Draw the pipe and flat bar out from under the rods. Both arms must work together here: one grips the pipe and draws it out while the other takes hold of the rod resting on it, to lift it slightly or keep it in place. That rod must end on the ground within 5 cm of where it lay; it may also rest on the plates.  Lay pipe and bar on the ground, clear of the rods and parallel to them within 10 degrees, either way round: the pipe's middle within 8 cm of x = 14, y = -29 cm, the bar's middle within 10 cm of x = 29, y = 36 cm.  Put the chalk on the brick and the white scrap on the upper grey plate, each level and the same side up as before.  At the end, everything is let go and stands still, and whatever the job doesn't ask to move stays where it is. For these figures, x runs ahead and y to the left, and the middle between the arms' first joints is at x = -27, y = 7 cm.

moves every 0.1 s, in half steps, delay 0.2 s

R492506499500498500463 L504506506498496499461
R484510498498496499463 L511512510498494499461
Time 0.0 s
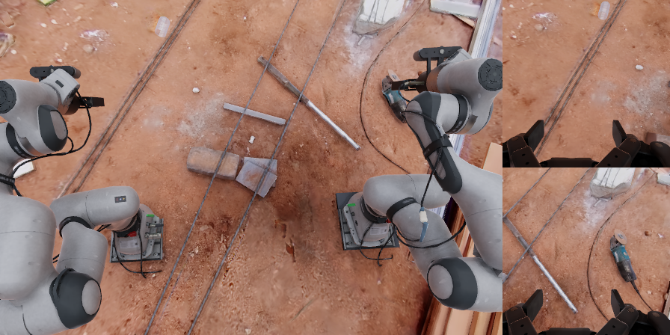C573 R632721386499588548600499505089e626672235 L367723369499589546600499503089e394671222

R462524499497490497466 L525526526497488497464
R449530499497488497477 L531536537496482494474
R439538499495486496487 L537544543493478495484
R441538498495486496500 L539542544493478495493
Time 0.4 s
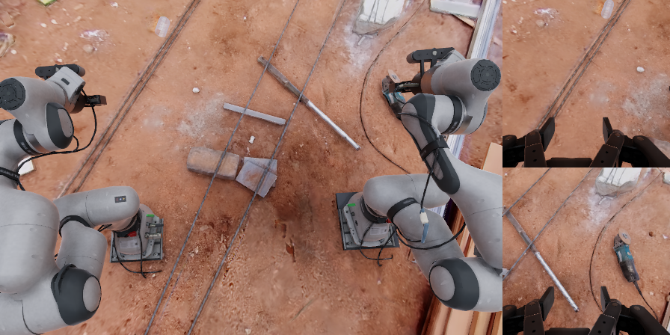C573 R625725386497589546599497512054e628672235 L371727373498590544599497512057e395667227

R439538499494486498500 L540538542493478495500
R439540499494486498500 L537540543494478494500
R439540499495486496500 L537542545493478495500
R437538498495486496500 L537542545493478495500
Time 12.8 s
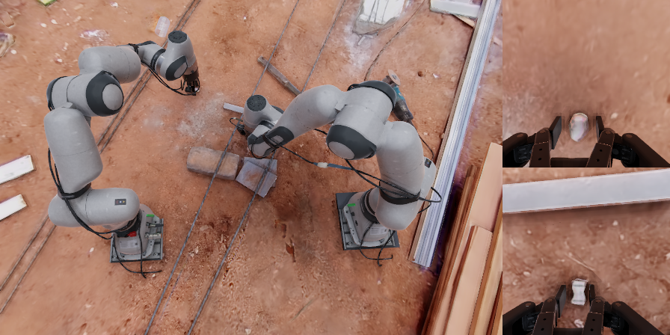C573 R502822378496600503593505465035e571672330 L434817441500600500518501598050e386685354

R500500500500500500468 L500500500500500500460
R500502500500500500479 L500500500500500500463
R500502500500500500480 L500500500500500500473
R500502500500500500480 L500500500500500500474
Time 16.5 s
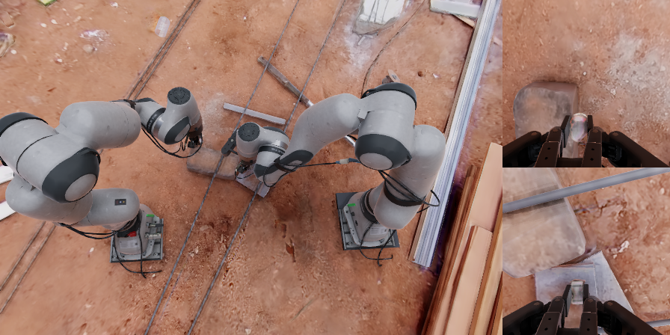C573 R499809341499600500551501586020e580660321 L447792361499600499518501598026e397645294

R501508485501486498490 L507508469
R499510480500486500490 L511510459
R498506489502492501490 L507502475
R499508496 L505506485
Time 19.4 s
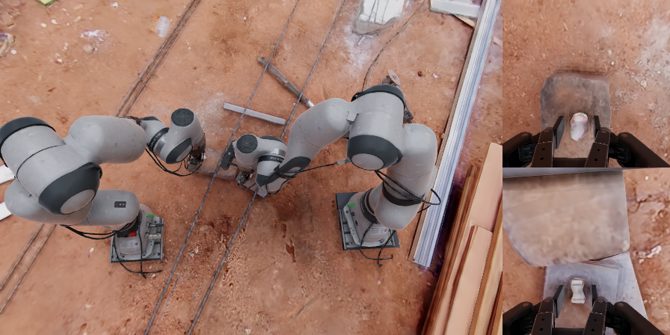C573 R499816335500600500540500591049e576662322 L449798349500600500518500598044e399645290

R510450512500506500500 L500474500
R520438522500510500500 L500466500
R518450519500508500500 L501470498
R526470527498512499500 L503476497500508500500
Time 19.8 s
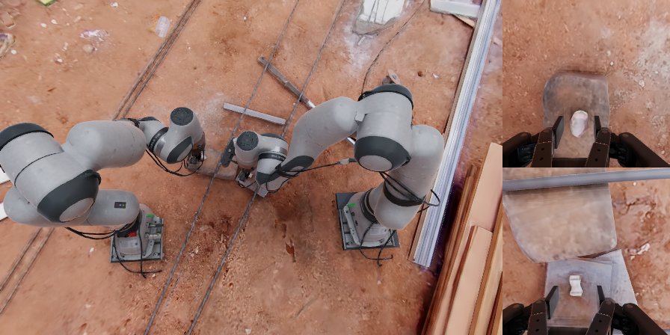C573 R501807338500600501544500590054e581659320 L449794350500600500518500598044e399645285

R534482540498518499500 L507480498500514500500
R528486536500512500500 L506482500498508499500
R526492533500512500500 L513490498500516500500
R531502532497520501500 L520498499500528500500
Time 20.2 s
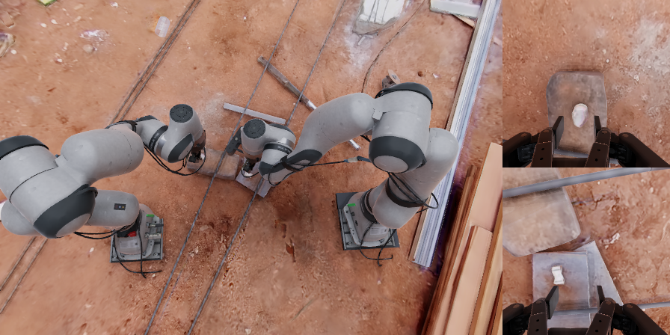C573 R507801345500600501553499585054e587655318 L450789349499600500524500597044e399644280

R544502561499524502500 L525500501500534500500
R543498558499522502500 L527502501498534499500
R538500548500518500500 L525502501498534499500
R539500550500516500500 L526502499500534500500
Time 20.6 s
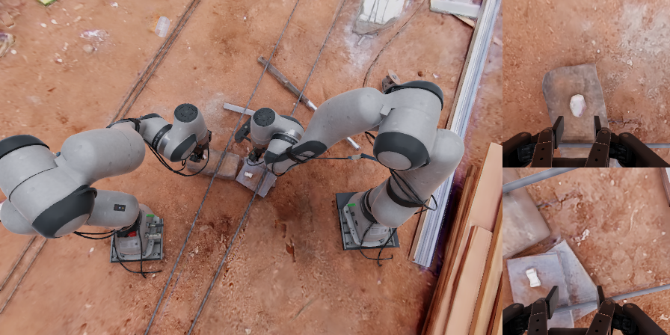C573 R514802354500600500566500576054e590654319 L455789349499600500546500589044e399644281

R543500556500510500500 L528500499500534500500
R542500554 L530500500500534500500
R540500553 L540502506498534499500
R540500553 L549502511500536500500
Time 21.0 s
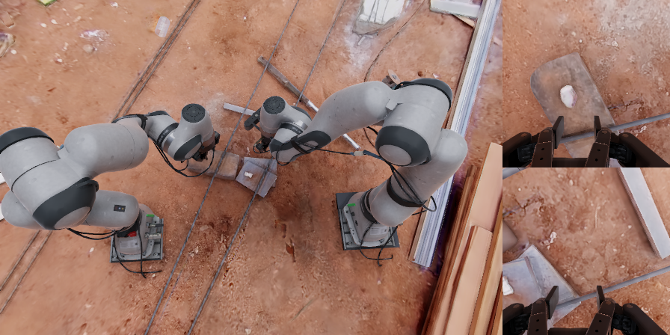C573 R523802366501600500571499570054e593653321 L460789349499600500567500574044e399645287

R540500555 L562502516500536500500
R540500555 L565500519500534500500
R540500555 L567500520498534499500
R538500554 L567502520497534501500
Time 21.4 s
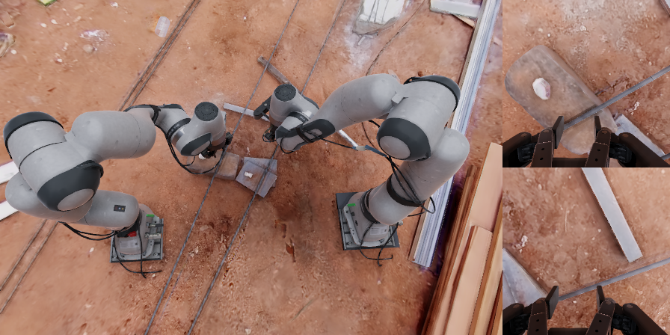C573 R532802377500600500571499570054e596653324 L472789351500600501584500554044e401646297

R540502555 L568502518499534502500
R540502555 L570502519500534500500
R540502555 L569502521500534500500
R538500554 L567502520499534502500
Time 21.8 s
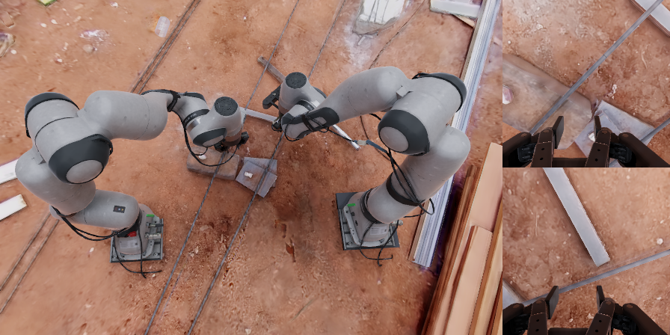C573 R541802388500600501571499570054e598654327 L486789355500600500595500531044e403651311

R538502554 L569502521499534502500
R539502557 L569502521500534500500
R539502557 L567502520500534500500
R539502557 L567504520500534500500
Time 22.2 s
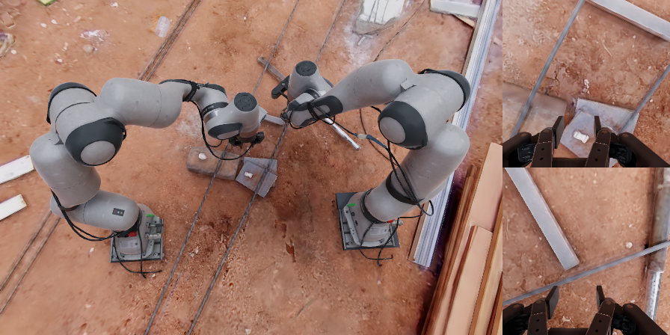C573 R550802400500600501571499570054e600655331 L501789359500600500600500506044e408657321

R540502555 L569502521501534503500
R540502555 L568502523501534503500
R540502555 L569504521499534502500
R539502557 L567504520500534500500
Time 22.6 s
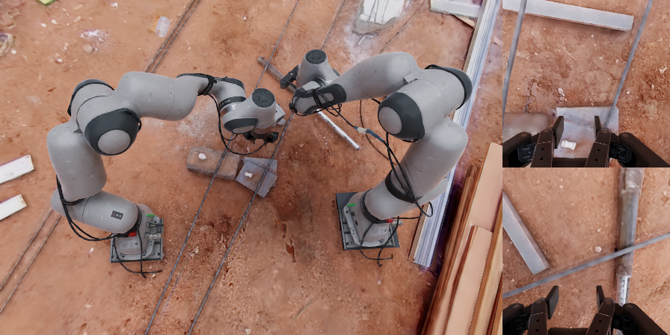C573 R559802411500600501571499570054e602657336 L514789362500600500598500480044e415665329

R536502553 L557518519500528500500
R530502545 L544524514500518500500
R518502528 L529524508499510502500
R507502515 L516524508
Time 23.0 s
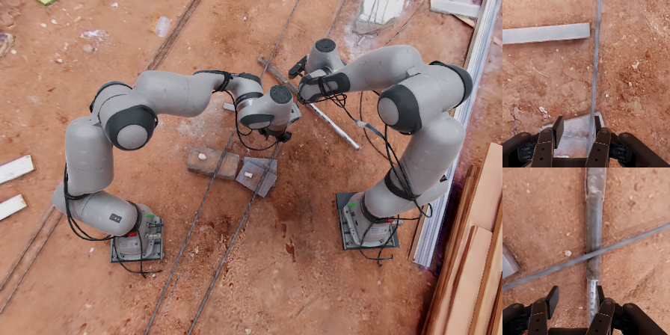C573 R567802422500600501571499570054e604659340 L526792365501600500592499461044e421673334

R503500510 L511524506
R504500508 L509528503
R504502508 L509524503
R502504505 L508518503502502501500
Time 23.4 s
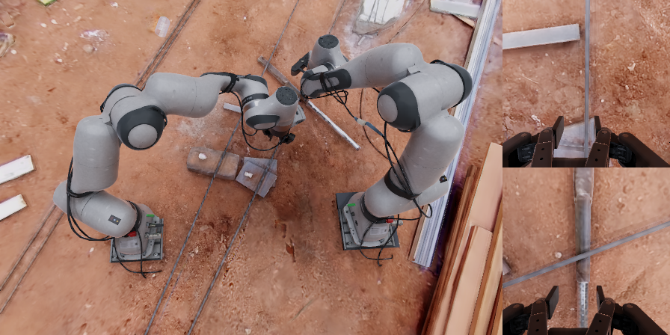C573 R568801424500600500571499570054e605660341 L529796366500600499591500459044e425678335

R502502505 L506514502
R501500504 L506514502
L505516504
L507518505
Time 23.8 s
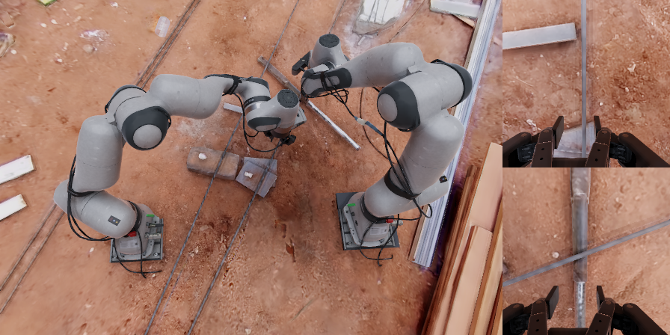C573 R569802425500600500571499570054e605660341 L530799366499600500591500459044e427680336

L506514502
L503506503
hold
hold
